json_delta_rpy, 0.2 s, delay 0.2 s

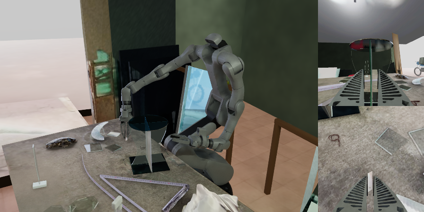R 592 -180 22, 12 33 -94, 94 -34 0, 17. L 378 225 164, 96 -9 27, -9 -100 -1, 39. Camera 1006 1690 959, -32 -88 -34, -94 34 0

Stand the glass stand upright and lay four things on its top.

{"right": {"position": {"x": -0.2, "y": 0.1, "z": -0.5}}}
